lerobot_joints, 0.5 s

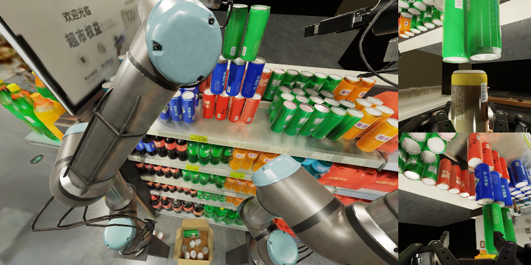R joints 33 -98 28 -17 -26 -93, 405 -265 394, 74 51 -43, -57 82 0, 73. L joints 23 -83 34 -122 -60 -4, 456 -80 510, 79 -60 -13, 60 80 0, 57. Camera -79 5 502, 67 4 -75, 8 -100 2
{"right_j1.pos": 33.3, "right_j2.pos": -98.1, "right_j3.pos": 28.2, "right_j4.pos": -17.2, "right_j5.pos": -26.0, "right_j6.pos": -93.4, "right_grip.pos": 84, "left_j1.pos": 23.2, "left_j2.pos": -83.5, "left_j3.pos": 34.4, "left_j4.pos": -122.4, "left_j5.pos": -60.4, "left_j6.pos": -4.0, "left_grip.pos": 65}

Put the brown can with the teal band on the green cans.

{"right_j1.pos": 33.3, "right_j2.pos": -98.1, "right_j3.pos": 28.2, "right_j4.pos": -17.2, "right_j5.pos": -26.0, "right_j6.pos": -93.4, "right_grip.pos": 83, "left_j1.pos": 25.1, "left_j2.pos": -82.9, "left_j3.pos": 37.7, "left_j4.pos": -126.4, "left_j5.pos": -62.4, "left_j6.pos": -3.7, "left_grip.pos": 20}
